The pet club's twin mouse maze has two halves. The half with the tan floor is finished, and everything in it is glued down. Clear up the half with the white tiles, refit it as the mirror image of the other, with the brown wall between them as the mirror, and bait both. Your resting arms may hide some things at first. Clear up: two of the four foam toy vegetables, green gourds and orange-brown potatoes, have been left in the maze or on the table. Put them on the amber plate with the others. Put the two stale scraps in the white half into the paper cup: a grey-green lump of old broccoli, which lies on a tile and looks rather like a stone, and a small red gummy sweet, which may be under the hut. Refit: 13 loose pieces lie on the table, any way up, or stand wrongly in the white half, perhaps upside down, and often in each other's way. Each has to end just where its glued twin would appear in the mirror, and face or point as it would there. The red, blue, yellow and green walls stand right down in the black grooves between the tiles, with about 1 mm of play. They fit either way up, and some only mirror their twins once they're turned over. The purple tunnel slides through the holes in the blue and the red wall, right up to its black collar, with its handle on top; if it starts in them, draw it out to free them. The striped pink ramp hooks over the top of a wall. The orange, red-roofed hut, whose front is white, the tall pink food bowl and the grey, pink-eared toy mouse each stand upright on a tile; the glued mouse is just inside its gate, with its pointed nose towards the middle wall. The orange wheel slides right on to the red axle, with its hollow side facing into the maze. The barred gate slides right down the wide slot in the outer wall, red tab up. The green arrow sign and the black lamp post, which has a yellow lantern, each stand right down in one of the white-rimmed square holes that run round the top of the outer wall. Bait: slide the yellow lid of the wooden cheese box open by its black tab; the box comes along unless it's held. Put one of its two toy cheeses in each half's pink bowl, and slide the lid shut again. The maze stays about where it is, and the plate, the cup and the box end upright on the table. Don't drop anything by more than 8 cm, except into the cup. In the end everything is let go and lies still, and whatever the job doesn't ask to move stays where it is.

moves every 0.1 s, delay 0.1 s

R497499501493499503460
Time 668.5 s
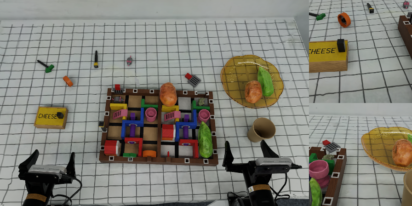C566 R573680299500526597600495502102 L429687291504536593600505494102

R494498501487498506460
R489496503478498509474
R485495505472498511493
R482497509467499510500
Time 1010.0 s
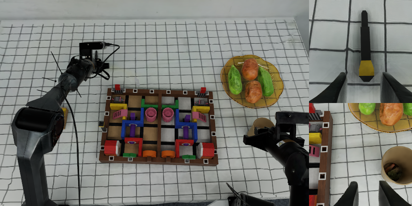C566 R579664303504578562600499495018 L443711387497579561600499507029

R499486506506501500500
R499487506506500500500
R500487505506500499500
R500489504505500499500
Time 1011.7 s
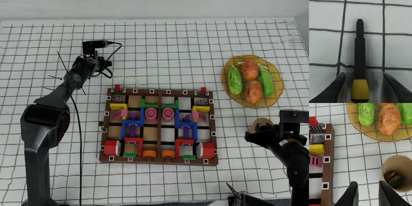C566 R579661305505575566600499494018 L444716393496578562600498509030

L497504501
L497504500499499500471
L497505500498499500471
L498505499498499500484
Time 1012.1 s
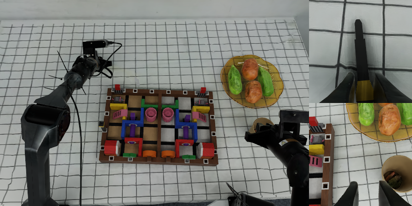C566 R579661305505575566600499494018 L444716393496578563600498509015

L498505499498500500486
L499504498499500500486
L499504498499500500486
L499504498
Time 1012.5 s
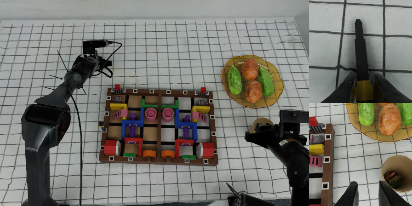C566 R579661305505575566600499494018 L444716393496578562600499509015

L499504498
L499504498
L499503498
L499503498
L499503498
L499503498
L500503498
L499489500
L498475501499499501490
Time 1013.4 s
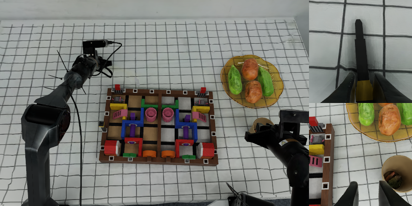C566 R579661305505575566600499494018 L444716393496578562600498509015

L498452503
L498429506501498501490
L510411505504498497490
L520403502505498492490
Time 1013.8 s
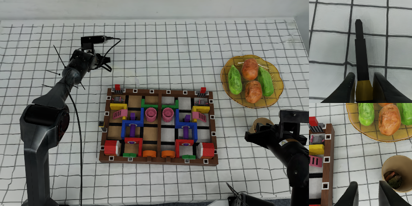C566 R579661305505575566600499494018 L443705393493582557599500511015

L543420493503496483490
L562440485501495477490
L577462478499493472490
L582473475497491470490
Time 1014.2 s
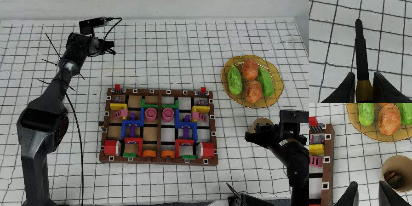C566 R579661305505575566600499494018 L461689388508583555595477520015

L581477473495489469490
L579479470493488469490
L576480467491488470490
L575479465490488470490
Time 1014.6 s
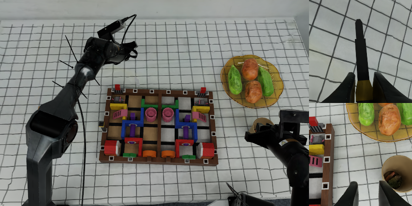C566 R579661305505575566600499494018 L486689378527584548580453537015

L574477462488488471490
L573475460487487472490
L571473457485487473490
L569472455484487473490
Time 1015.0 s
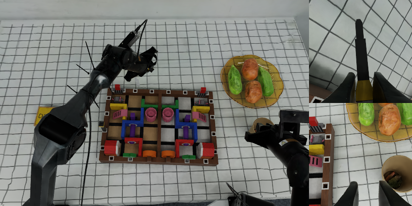C566 R579661305505575566600499494018 L506688367541583538561444556015

L566472452482487474490
L565471450480487475490
L562470447478487476490
L560469445477487477490
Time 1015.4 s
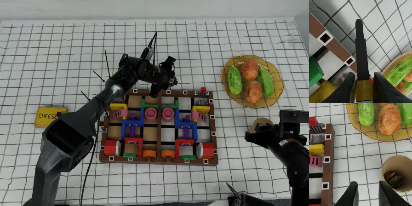C566 R579661305505575566600499494018 L527686350556579525538449577015

L557469442475487479490
L555468440474487480490
L552468438472488482490
L550468436471488483490
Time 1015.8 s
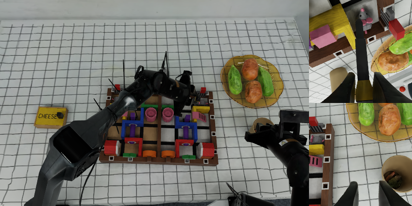C566 R579661305505575566600499494018 L546682329568573508515475596015

L544480440472489485490
L538492444474490488490
L525505466485493492490
L513512485494495495490
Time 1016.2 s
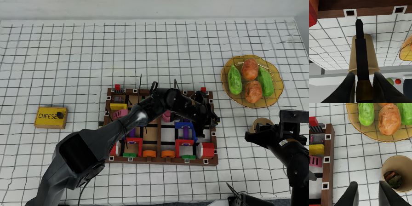C566 R579661305505575566600499494018 L556684313574567496505500600015

L507506498500497496490
L505498503502498497490
L505490503503499497490
L504489503503499497490
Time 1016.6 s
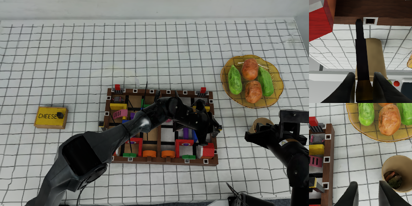C566 R579661305505575566600499494018 L557688312575566497502503600015

L504489503503499497490
L504489503503499497490
L503490502502500498490
L503490501
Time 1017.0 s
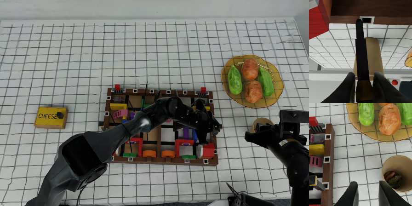C566 R579661305505575566600499494018 L557688313575566498501501600015

L502491500
L502493499
L501495499
L500496499
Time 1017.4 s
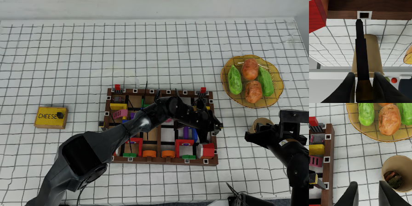C566 R579661305505575566600499494018 L558686313576565499501500600015

L500497498
hold
hold
hold
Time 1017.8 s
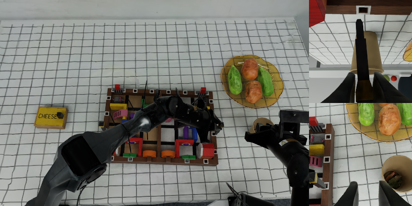C566 R579661305505575566600499494018 L558685313576565499501500600015

hold
L499501500504501500490
L498501501508501500490
L498501501508501500490
L499502502505500500490
L499506503503500500490
L499510503
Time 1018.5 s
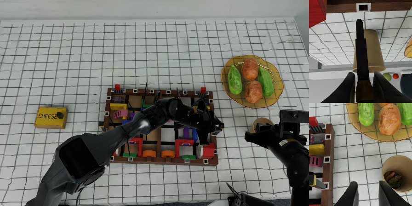C566 R579661305505575566600499494018 L558685312576565501503494600015

L499510502
L500511503
L500513503
L500512502
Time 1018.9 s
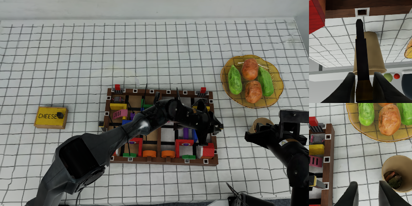C566 R579661305505575566600499494018 L558686312577564501504493600015

L500515502
L500517503
L500516503
L500517502
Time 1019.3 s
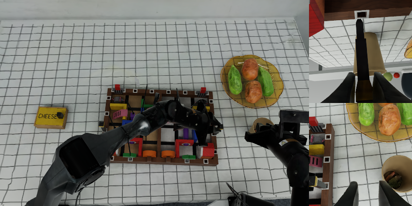C566 R579661305505575566600499494018 L558687312577564502504492600015

L499518502
L499517502
L500519502
L499521502
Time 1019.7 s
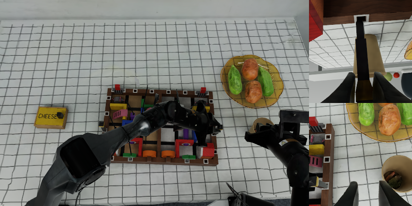C566 R579661305505575566600499494018 L558688312578563502504492600015

L500500500500500500490
hold
L500502500
L500503501
